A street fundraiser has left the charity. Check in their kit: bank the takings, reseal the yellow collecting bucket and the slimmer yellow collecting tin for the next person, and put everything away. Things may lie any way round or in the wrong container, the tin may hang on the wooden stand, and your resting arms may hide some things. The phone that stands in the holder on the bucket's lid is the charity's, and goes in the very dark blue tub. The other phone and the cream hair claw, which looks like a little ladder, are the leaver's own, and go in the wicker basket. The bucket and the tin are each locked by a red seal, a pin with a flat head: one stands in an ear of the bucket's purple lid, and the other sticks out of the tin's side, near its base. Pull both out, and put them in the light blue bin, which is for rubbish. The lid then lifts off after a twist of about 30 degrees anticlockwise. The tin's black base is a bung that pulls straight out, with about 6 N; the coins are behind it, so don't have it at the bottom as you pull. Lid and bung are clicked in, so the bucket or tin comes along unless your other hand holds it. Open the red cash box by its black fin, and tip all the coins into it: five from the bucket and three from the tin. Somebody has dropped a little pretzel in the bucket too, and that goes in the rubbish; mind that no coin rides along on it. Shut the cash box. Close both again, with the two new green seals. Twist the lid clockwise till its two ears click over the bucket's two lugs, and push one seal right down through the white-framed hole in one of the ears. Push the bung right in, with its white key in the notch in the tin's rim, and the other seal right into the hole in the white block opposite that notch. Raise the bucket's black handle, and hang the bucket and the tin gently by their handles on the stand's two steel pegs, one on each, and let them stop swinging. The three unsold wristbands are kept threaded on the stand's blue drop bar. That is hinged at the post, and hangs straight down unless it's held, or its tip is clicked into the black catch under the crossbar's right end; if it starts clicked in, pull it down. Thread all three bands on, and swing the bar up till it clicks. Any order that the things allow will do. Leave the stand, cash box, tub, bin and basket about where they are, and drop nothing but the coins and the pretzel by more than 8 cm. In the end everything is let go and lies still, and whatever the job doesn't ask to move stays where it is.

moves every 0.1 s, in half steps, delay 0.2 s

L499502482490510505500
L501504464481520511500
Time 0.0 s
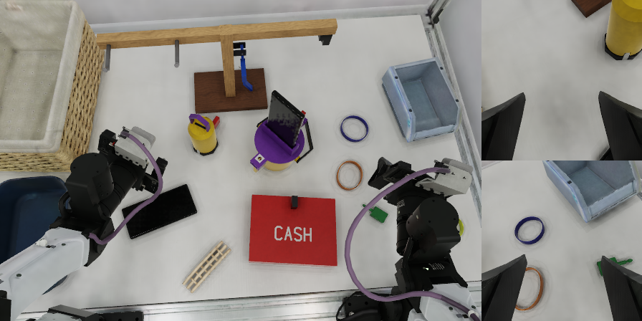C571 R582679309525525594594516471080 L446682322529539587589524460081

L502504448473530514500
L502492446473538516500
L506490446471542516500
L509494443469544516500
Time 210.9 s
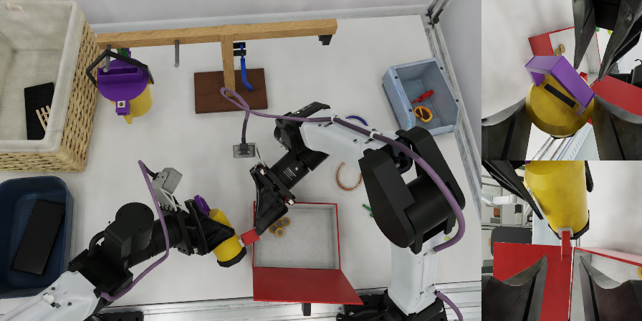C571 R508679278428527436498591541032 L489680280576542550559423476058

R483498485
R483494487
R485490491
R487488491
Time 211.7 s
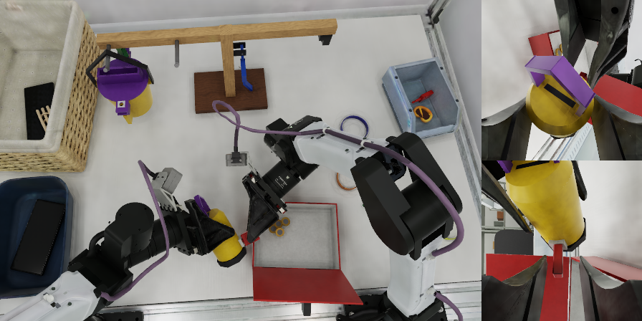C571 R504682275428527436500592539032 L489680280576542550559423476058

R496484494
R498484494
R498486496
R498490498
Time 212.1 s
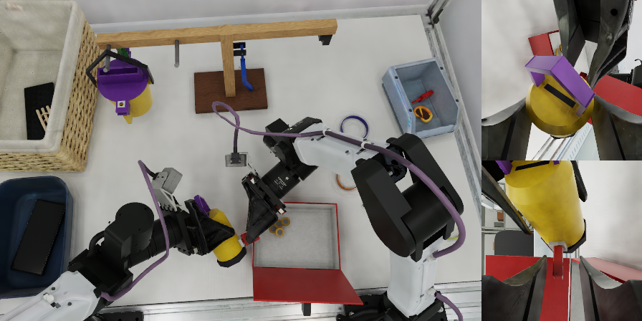C571 R504682274428527436500592539032 L489680280576542550559423476058

hold
hold
hold
hold
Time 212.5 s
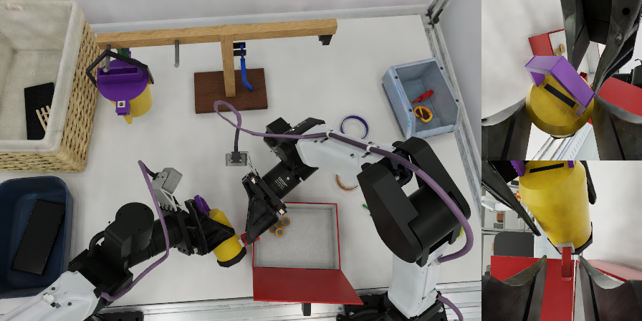C571 R504680274427526437499592540032 L489680280576542550559423476058

hold
R500502500500500498467
R500502500500500498467
R500502500500500498480
R500502500500498500490
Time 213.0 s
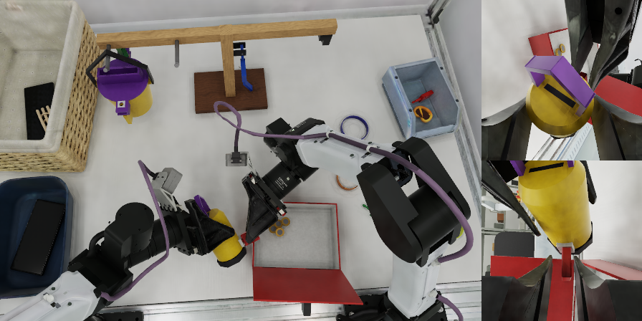C571 R504680274427526437499592540015 L489680280576542550559423476058

R500502500500498500490
R500502500500500500490
R517500509
R533496517
R548494524
R558494529
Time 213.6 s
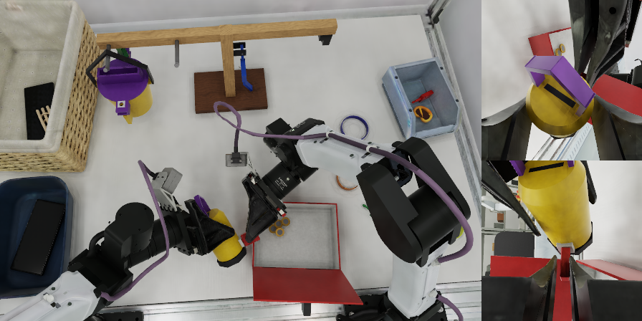C571 R504680274427526437498592540010 L489679280576542550559423476058

R571492538501504486490 L498504500
R579488546506508478490 L498506498
R584484553512512473490 L498506496
R565486537512506477490 L498504498
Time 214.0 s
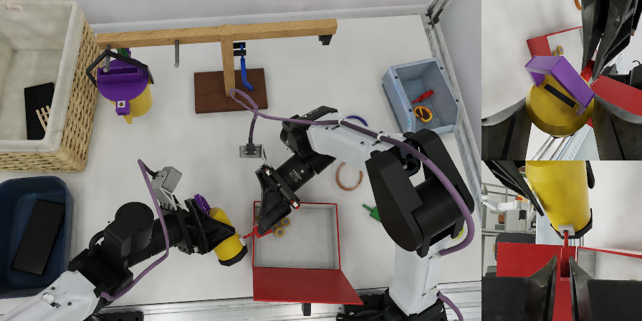C571 R511678278425526439500592539010 L490679280576541550558422476058

R565480539516506475490
R569480544514508471490
R580480551513512467490
R590480559513518463490 L517484509490502499490
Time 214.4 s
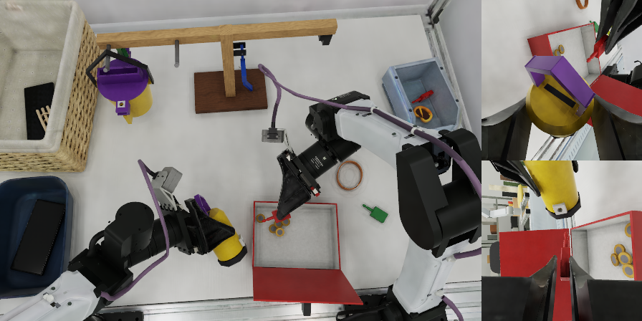C571 R519675285424535446510589544010 L489679280576542550559422476058

R594480560513518463490 L534468521478504496490
R592482554511516461490 L552450532470504496490
R592484554511516461490 L561446535465506491490
R592484552509516461490 L560460527459506491490
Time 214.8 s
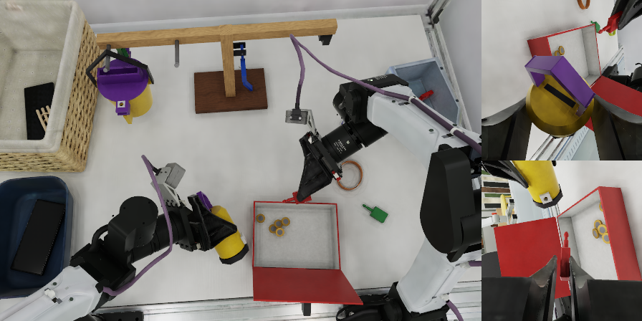C571 R530672294423548457525584549010 L491678282575545548560422479058

R594484550509518461490 L557476517455508490490
R596484552509518461490 L555490514453508490490
R596486552511518461490 L557492515453508490490
R594486552511518461490 L559492519455508488490
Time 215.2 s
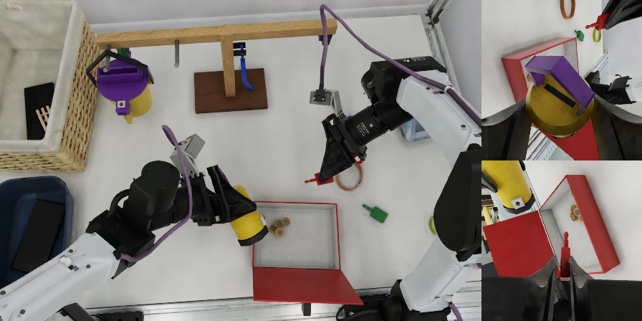C571 R541670303427561467540576551010 L501671289577548541557418489058

R596490552509520461490 L561496521455508488490
R598492552509520461490 L561500519455508486490
R598496552509522463490 L559502519455508486490
R598502552507522462490 L559506519455508486490
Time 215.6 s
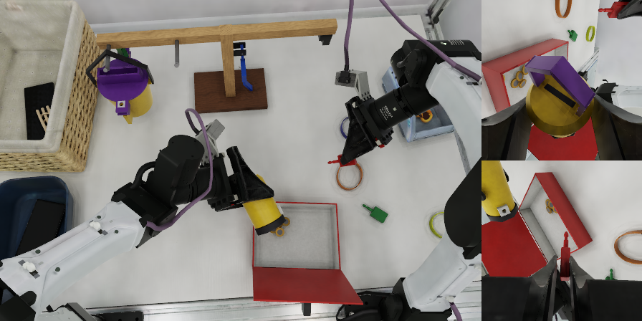C571 R552667311434572479555565552010 L509672295579553531555416503058

R600506554505522462490 L561506519453508486490
R598510556505522462490 L561506519455508486490
R600516558505522462490 L561508517453508486490
R602520556505524462490 L561510515453510488490
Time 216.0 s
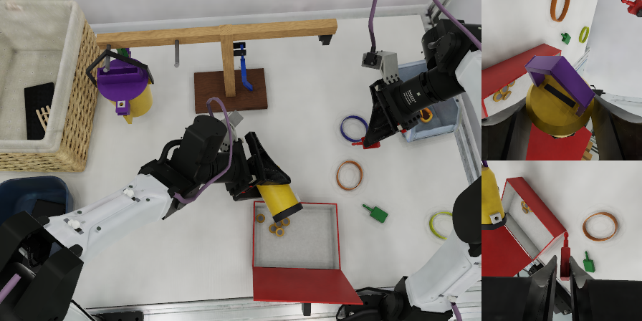C571 R563664319443582492568553551010 L518676301582554521551416517058

R602520558505524462490 L561510513453510488490
R605520563507526462490 L563508511453512488490
R607522567509526461490 L563508509451512488490
R605522567511526461490 L563506509451512488490
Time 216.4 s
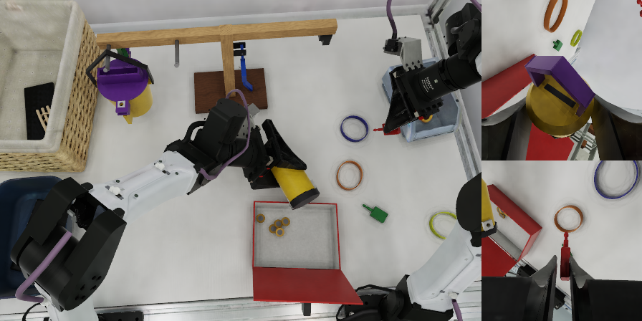C571 R574664327453589500579541546010 L527680307584553511548418530058

R607524569511526461490 L566502507449512488490
R609524571513526461490 L568498503449512488490
R607524569513526463490 L564494497449512490490
R588522553509522469490 L549490486457512490490
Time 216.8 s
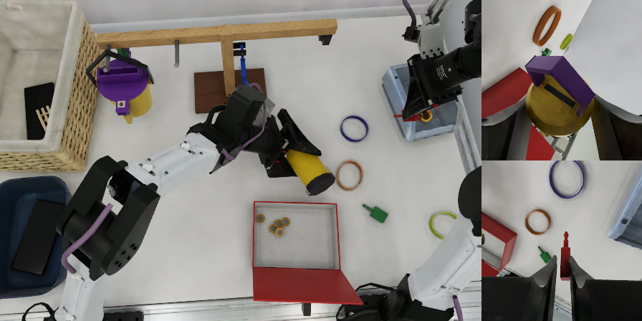C571 R585665335466594509588528540010 L536683314586550502545421542058

R581520547508520473490 L528488474466512495490
R573518544508518475490 L513486469474510496490
R571518544508518475490 L508484471480510496490
R565518541508516477490 L508484473484510495490
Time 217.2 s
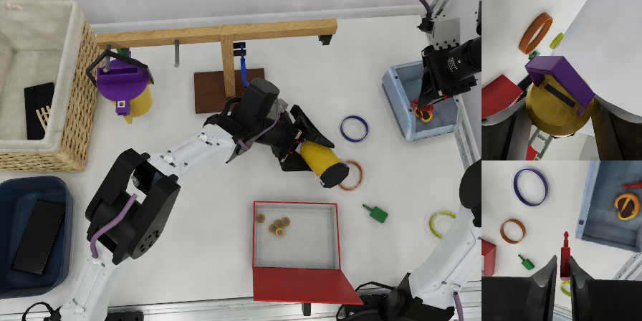C571 R593667341477596515593517534010 L542684317588548495543426552058

R563516535506516478490 L508486475486510495490
R560514533506514480490 L508486475486510495490
R558512531506514480490 L508488477488508497490
R556514529505514482490 L505492482492506497490
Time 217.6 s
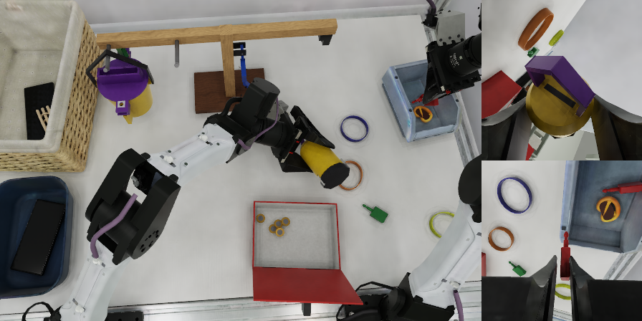C571 R597668344482597518594511531010 L543683316588547493543427554058

R554514528505514482490 L501500490494504500490
R552514528505514482490 L498502498
R548512526505512484490 L498504504
R542512521505510486490 L498504504
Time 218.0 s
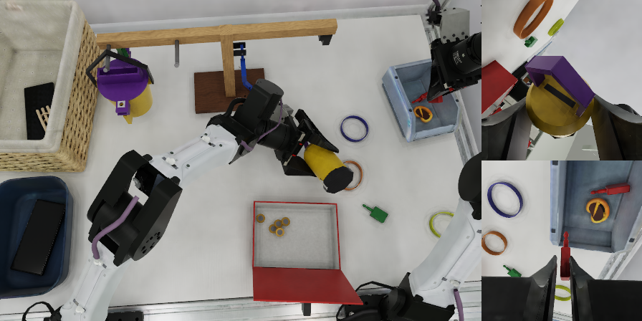C571 R600668346485597520595508529010 L544682313589545488544429555058

R541510519503510488490 L498502506
R541510517503510488490 L498502504
R539510515503510488490 L498500504
R537512513501510488490
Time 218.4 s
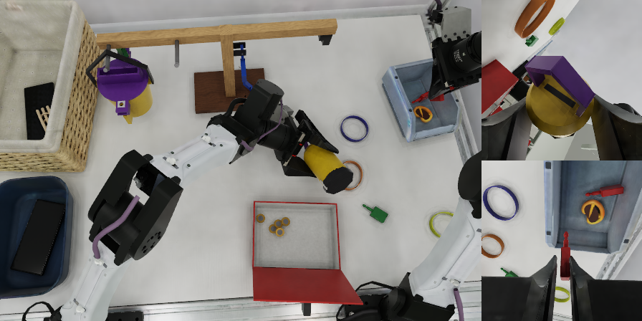C571 R601669347487597521596506528010 L544682312588545487544430556058

R533512513501508490490
R521508510503506492490
R509502507
R502496502
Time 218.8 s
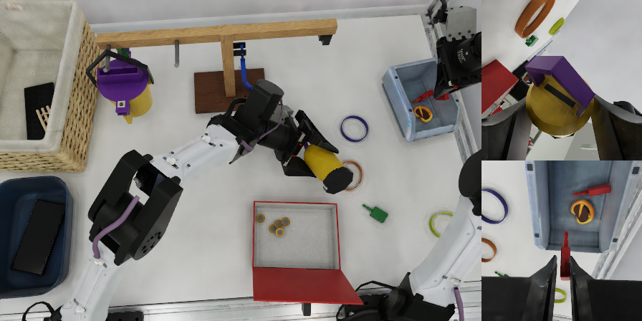C571 R605670349492597521597503525010 L544682312588545487544430556058

R498498498
R496498496
R495498494
R495498494
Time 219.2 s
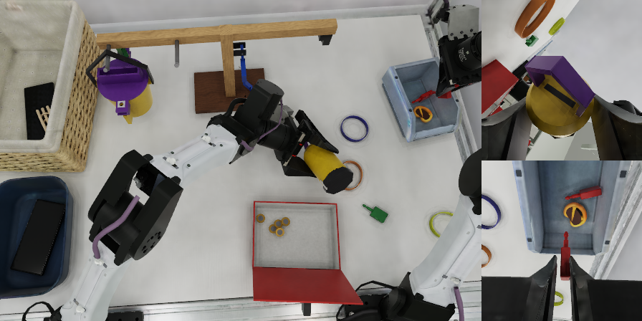C571 R606671350494597523597500524010 L544682312588545487544430556058

R496496494
R498490498
R498488500
R498488500
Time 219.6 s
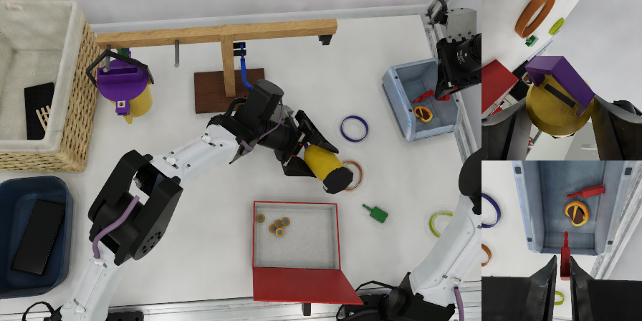C571 R606672349494597521597501524010 L544682312588545487544430556058

R498488500
R498490500
R498492500
hold
hold
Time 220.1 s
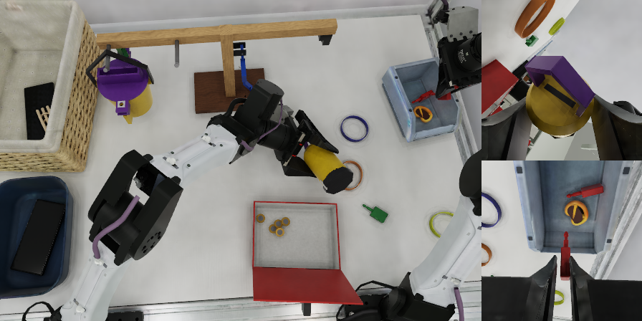C571 R606671349494597523597501524010 L544682312588545487544430556058

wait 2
R500532500
R500558500
R502582502
R503588510
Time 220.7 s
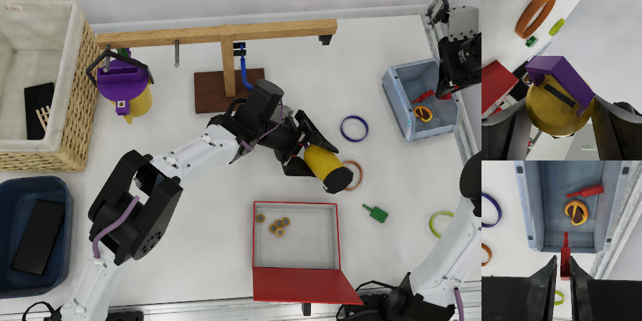C571 R606672348494597522597501524010 L544682313588545487544430556058

R506570521508498499490
R506554523510498499490
R508534525510498499490
R507528519508498499490
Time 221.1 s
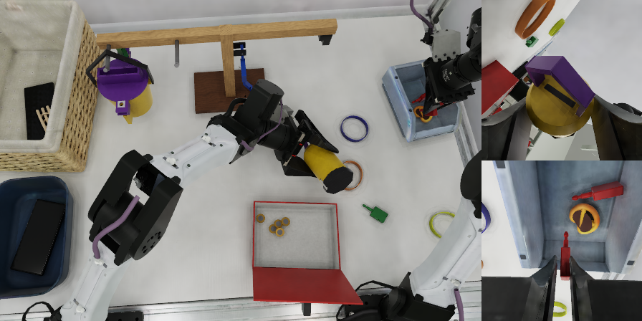C571 R605685346493598519597503523010 L544682313588545488544430556058

R505524512
R503524508
R502518506500498500516
R502514506500498500516
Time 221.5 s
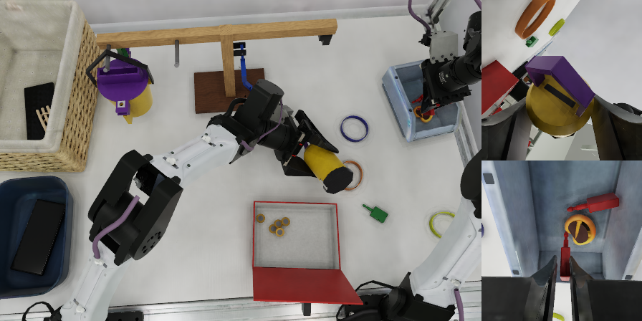C571 R606688348494597522597501523010 L544682313588545488544430556058

R502514504500498500515
R502514504
R502514504
R500514502
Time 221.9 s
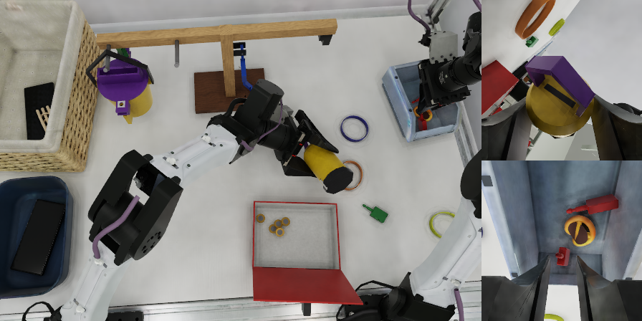C571 R606688349494597523597501523025 L544682313588545488544430556058

R500514500
R500478498
R498444496
R496408494
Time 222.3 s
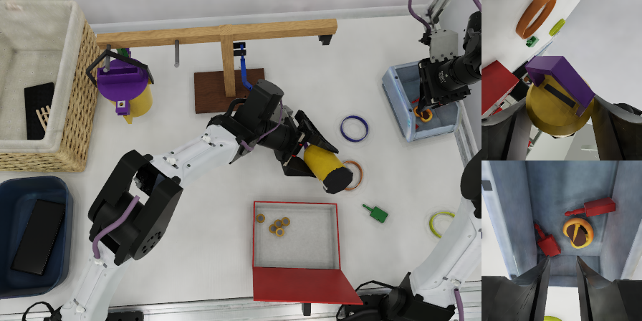C571 R606688349494597524597500523025 L544682312588545487544430556058

R496384494
R471390462503506512500
R448406428504512522500
R429432404506516531500
